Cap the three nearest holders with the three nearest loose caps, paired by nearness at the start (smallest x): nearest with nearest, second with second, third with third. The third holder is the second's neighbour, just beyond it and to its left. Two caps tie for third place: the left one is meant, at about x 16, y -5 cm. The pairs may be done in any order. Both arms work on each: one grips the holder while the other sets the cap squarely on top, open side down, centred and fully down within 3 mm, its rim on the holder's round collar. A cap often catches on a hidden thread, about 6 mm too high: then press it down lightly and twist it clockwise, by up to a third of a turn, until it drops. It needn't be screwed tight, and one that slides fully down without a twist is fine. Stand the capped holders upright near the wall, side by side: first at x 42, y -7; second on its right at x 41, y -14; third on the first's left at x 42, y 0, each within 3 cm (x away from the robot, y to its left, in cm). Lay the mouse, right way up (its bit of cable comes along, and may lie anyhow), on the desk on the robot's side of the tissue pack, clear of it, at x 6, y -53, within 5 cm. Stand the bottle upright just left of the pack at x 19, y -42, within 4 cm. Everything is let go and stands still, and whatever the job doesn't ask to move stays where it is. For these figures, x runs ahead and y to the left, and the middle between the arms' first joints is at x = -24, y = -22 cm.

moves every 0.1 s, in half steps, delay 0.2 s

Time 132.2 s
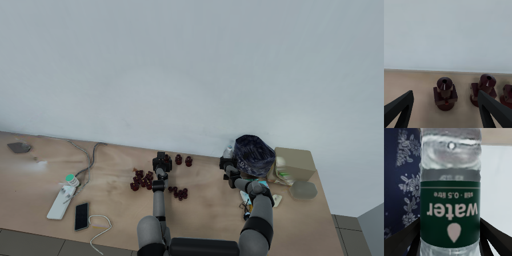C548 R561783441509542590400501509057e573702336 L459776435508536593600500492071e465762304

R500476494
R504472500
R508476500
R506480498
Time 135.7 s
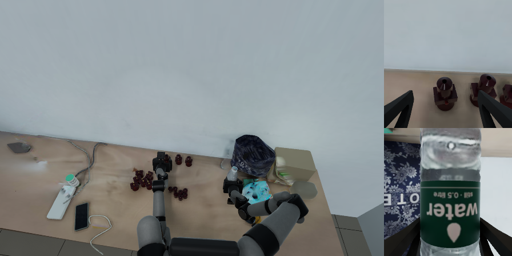C548 R562776397509542590400501509057e593685321 L459776435508536593600500492071e465762304

R497516470e529528475
R501532486
R502534494
R496522502
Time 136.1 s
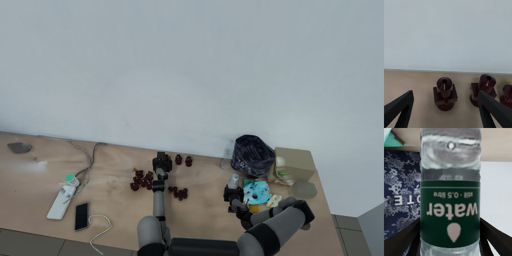C548 R562778388508542590400500509057e597687317 L459776435508536593600500492071e465762304

R488510505e512520491
R488502505e512514489
R498506496498498500534
R502508494498500500534
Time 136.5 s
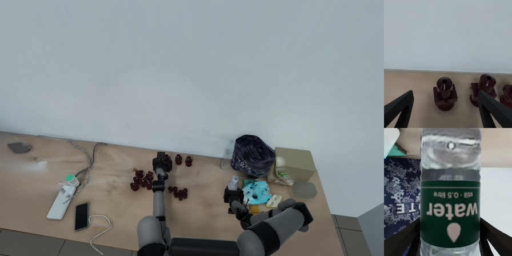C548 R562781389508541591400500509057e598691317 L459776435508536593600500492071e465762304

R498506496498498500530
R496506494498498500510
R498506496
R496504498
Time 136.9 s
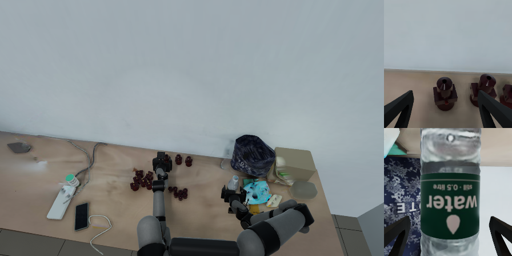C548 R562781388509542591400500510089e598691316 L459776435508536593600500492071e465762304

hold
R497496484
R497492472
R496482450
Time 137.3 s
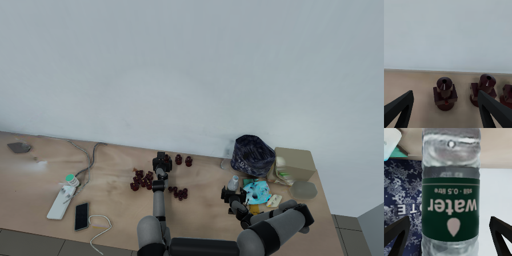C548 R562782388509542590400500510090e599691316 L459776435508536593600500492071e465762304

R502470448e528486461
R500470456e530490457
R510460452
R505444438
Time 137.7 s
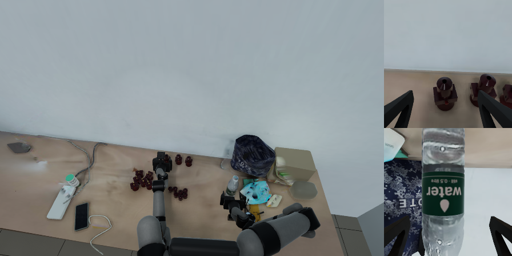C548 R559778378506542590400499507090e602688311 L459776435508536593600500492071e465762304

R502456462
R508478500e509490480
R506494508e506502492
R506498502
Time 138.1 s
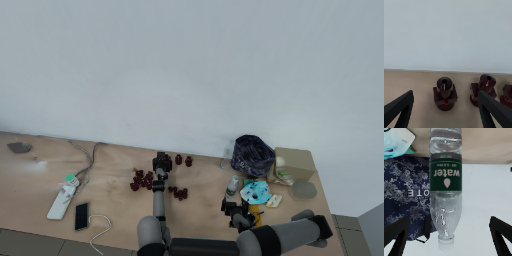C548 R559771368507543590400499508090e605683304 L459776435508536593600500492071e465762304

hold
hold
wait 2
R508492500496506504460
R514482499492512508460
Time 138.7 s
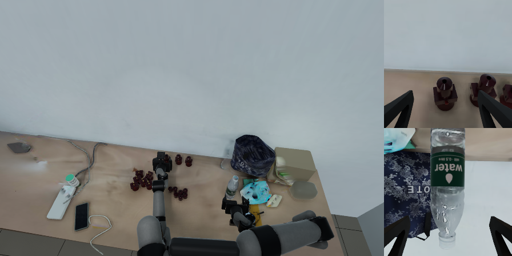C548 R560770369508542590400500508090e606683303 L459776435508536593600500492071e465762304

R524468501489520515460
R528452503487524521475e517462433
R532444507487526523491e517460423
R540448500485528523500
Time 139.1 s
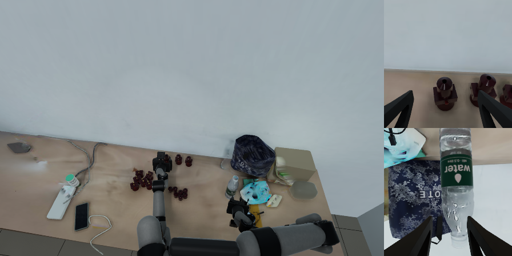C548 R563767368514550585402494520035e607679297 L459776435508536593600500492071e465762304

R540460492481528521500
R534444506487528521500
R531442515489526521500
R533452513487526523500
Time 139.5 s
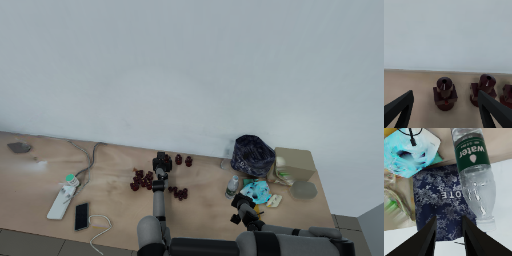C548 R570760366522563575409485539029e609671285 L459776435508536593600500492071e465762304

R531452521487526523500
R529454527487526523500
R532460535485526521500
R536464538485526521500
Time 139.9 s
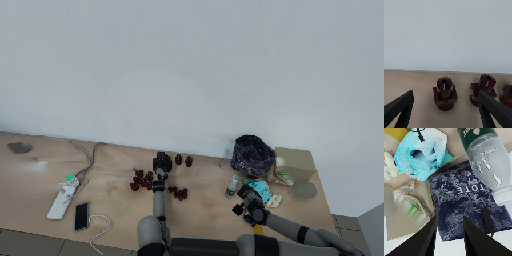C548 R576751369525574563422477558029e608665277 L459776435508536593600500492071e465762304

R538468546485528521500
R528470553485526521500e494490538
R527472559485526521500e494494548
R525466563485524521500
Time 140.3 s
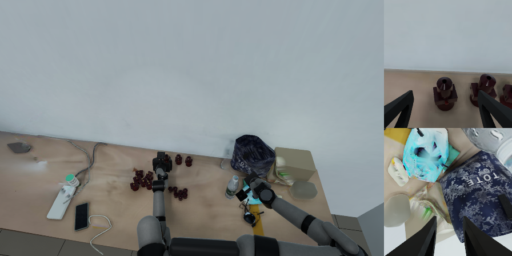C548 R584744376524584549440473575029e608663278 L459776435508536593600500492071e465762304

R523466565485524523500
R525480555483526523500
R522484553483526523500
R521482559483524523500
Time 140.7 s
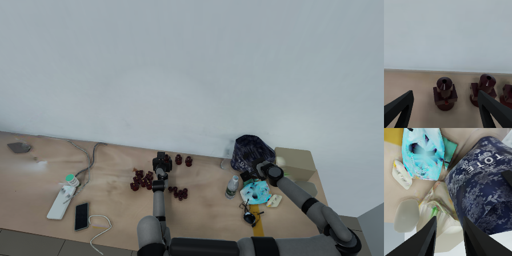C548 R592737389518593533463476590029e607663289 L459776435508536593600500492071e465762304

R517488561485522523500
R507500556487518519500
R498508542489512515500
R494510536493508512500
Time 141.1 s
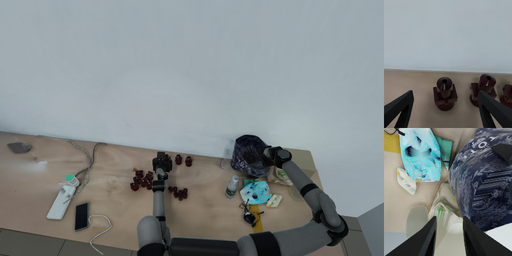C548 R599733400510598520484482597029e605667301 L459776435508536593600500492071e465762304

R493506532496506510500
R493506528496506508500
R491504524496504506500
R491504520498502506500
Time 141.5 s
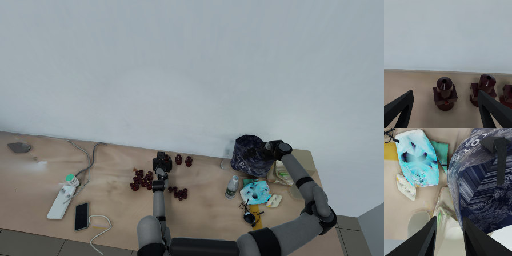C548 R601735407505599514492487599029e604671309 L459776435508536593600500492071e465762304

R495502516498502506500
R497502514
R497500516
R493500516500500504500
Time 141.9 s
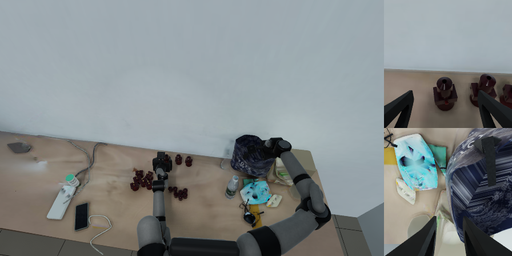C548 R601736410502599511495489599029e602673313 L459776435508536593600500492071e465762304

R495500516498502504500
R496500510
R494498506
R494496504
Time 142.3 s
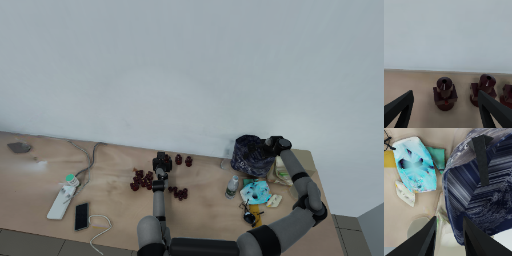C548 R601737412500599510497490599029e601674315 L459776435508536593600500492071e465762304

R494496504
R496496504
R496496504
R498498504
hold
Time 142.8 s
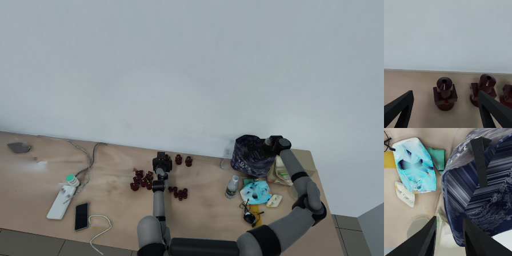C548 R600737412500599510497490599029e601675316 L459776435508536593600500492071e465762304

hold
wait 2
R500506498500494500500
R498514496500488500500
R500522496500484500500
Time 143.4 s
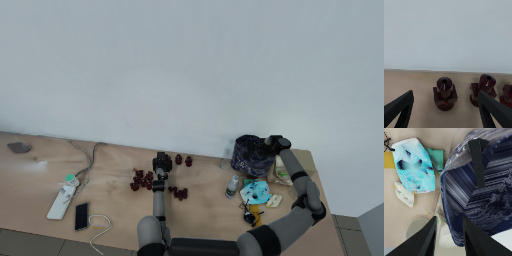C548 R600737412500599510496490599029e601675316 L459776435508536593600500492071e465762304

R502524496502484500500
R506516498502492500500
R506510502
R504508504
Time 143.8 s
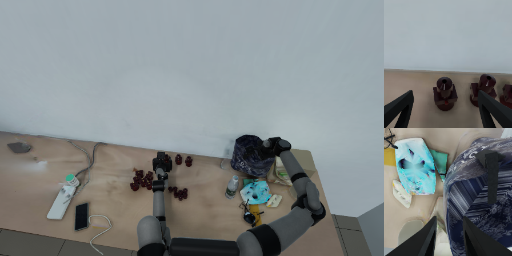C548 R599741411498600509485491598029e601676316 L459776435508536593600500492071e465762304

R504510504
R502512504
R502510504
R500510504
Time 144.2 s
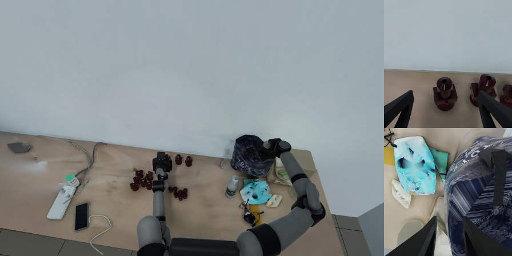C548 R599742411499600509485491598029e601677316 L459776435508536593600500492071e465762304

R500510504
R498510504
R500508504
R500504504
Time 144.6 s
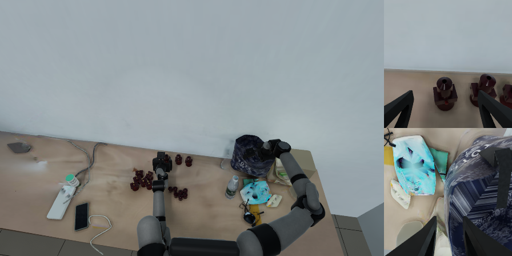C548 R600744411499600509485491598029e601678316 L459776435508536593600500492071e465762304

R500504504
R500504504
R498504504
R498504500
hold
